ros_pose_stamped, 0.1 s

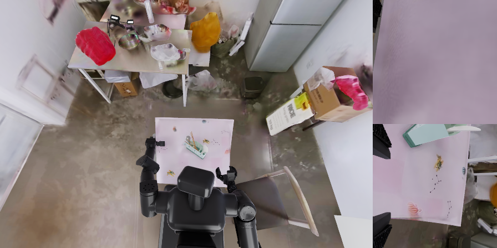R 264 -242 605, 81 9 -59, 14 -99 4, 82. L 495 436 371, 24 23 -94, -96 -7 -26, 82. Camera 30 36 1889, 43 3 -90, 4 -100 -1
right_pose: {position: {x: 0.2644, y: -0.2416, z: 0.6053}, orientation: {x: -0.887, y: -0.072, z: -0.455, w: 0.013}}
right_gripper: {position: 0.0824}
left_pose: {position: {x: 0.4953, y: 0.4361, z: 0.3710}, orientation: {x: -0.730, y: 0.663, z: -0.012, w: 0.166}}
left_gripper: {position: 0.0824}

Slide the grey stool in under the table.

left_pose: {position: {x: 0.4994, y: 0.4172, z: 0.3673}, orientation: {x: -0.727, y: 0.669, z: -0.021, w: 0.156}}
